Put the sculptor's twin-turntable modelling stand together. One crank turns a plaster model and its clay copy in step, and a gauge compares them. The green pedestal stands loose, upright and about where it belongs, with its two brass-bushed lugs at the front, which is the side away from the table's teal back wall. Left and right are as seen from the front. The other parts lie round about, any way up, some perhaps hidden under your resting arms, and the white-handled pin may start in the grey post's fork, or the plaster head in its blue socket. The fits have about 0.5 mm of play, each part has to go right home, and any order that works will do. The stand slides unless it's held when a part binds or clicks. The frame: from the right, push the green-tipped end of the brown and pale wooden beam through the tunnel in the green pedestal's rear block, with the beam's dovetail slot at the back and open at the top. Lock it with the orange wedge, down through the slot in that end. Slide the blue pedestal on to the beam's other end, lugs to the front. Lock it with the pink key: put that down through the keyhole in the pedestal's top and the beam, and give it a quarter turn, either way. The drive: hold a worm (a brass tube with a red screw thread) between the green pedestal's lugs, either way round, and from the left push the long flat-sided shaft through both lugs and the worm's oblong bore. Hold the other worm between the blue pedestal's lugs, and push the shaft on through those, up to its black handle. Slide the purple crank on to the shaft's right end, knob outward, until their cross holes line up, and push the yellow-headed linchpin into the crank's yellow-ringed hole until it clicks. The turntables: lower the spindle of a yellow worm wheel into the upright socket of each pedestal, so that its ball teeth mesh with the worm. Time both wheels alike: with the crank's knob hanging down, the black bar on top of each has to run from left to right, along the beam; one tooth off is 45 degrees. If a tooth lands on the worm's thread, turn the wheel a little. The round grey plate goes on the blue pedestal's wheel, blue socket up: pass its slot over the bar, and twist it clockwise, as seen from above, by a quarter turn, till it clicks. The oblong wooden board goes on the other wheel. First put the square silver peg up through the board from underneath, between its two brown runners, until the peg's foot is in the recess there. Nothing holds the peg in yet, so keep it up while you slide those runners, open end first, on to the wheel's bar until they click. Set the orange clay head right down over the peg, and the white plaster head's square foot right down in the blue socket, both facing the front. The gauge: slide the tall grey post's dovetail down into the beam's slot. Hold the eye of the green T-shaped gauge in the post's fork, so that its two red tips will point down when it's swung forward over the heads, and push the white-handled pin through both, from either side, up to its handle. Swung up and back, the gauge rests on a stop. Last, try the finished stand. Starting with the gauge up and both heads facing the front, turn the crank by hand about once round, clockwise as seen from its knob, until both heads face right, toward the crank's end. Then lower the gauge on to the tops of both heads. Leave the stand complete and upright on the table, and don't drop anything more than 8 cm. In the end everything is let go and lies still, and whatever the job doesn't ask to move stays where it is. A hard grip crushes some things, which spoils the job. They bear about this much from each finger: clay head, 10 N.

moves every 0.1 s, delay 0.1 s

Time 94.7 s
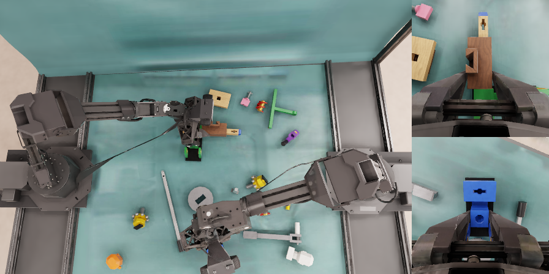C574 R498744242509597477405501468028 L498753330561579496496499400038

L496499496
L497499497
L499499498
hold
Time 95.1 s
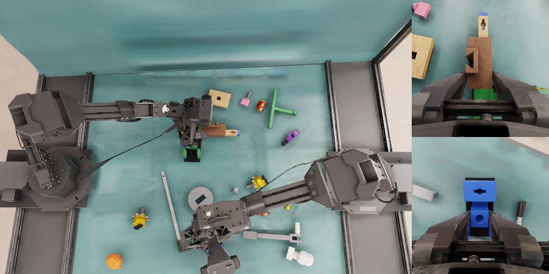C574 R498744242509597477405501468028 L497753330561579496495498400038

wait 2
R503497511502509498490
R505494521504517496490 L501498500
R512489540507532493490 L501498500
R517489557510543490490 L501498501
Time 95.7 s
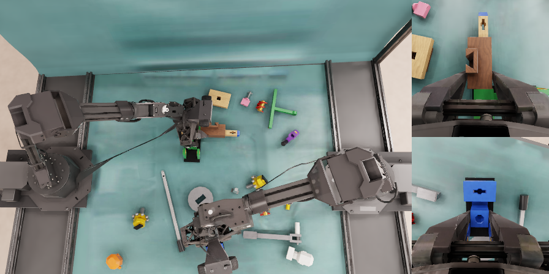C574 R499741245508597478402504482028 L497753329561579496495499400038

R523488567512551489490 L501498501
R529488570513554489490
R536489567514556489490
R540489565514557490490 L501498501
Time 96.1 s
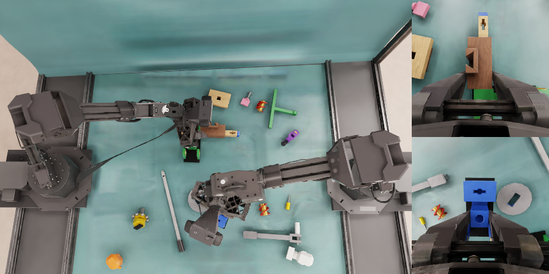C574 R506735267507599486413513547028 L497753329560580496495499400038

R545492561514557490490 L501498501
R548494558514557491490 L501498501
R550498555514557492490 L501498501
R551501552515558493490 L501498501
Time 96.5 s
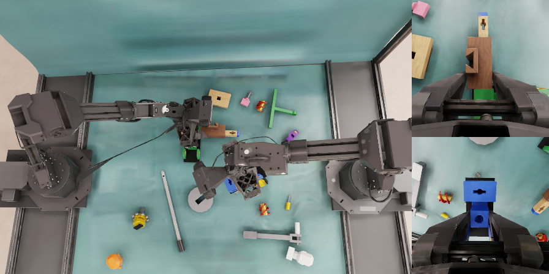C574 R521730288509599495471507595028 L497753329560580496495498400038

R549506548516559494490
R548510544517559495490
R541517540517558498490
R534521538518557501490
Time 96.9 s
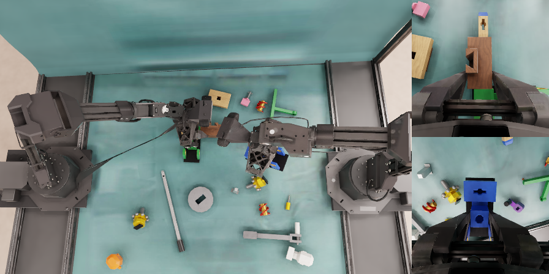C574 R537729304512599504547491588028 L497753329560580496495498400038

R516533532518553505490
R501541528518550508490
R487547519514541510490
R481551513511534510490
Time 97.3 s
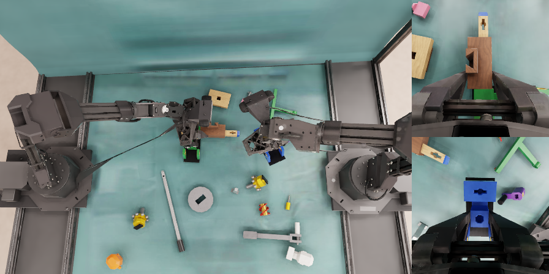C574 R540737314507598516594488533028 L497753329560580496495498400038

R483547508508525509490
R487542503506518506490
R491532500503510503490
R494525500502505500490
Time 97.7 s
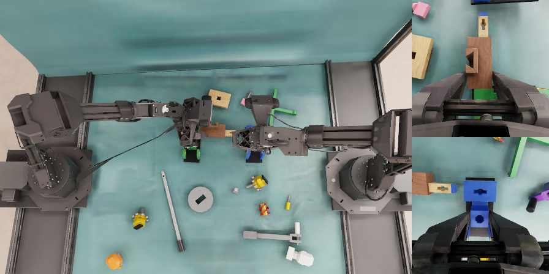C574 R532747317498597524600503498028 L497753329560580496495498400038

R496519500501501497490
R493515501501499496490
R495512501501498496490
R499511500501498496490
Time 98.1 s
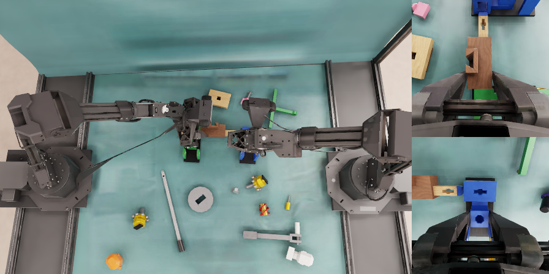C574 R528750317497597524600505494028 L497753329561579496495499400038

R503511501500499496490
R503511500500498496490
R503511500500498496490
R503511501501498496490
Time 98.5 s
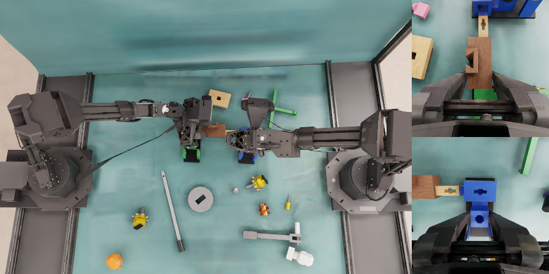C574 R528751317498597524600504494028 L497753329561579496495499400038

R503508501501498497490
R502505500
R501503500
hold
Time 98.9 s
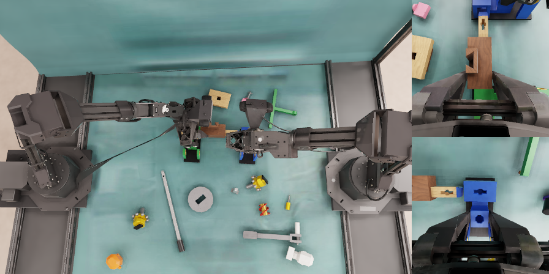C574 R529753317500597525600501495028 L497753329561579496495499400038

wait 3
R499501498
R497500497
R497500497
R497500498
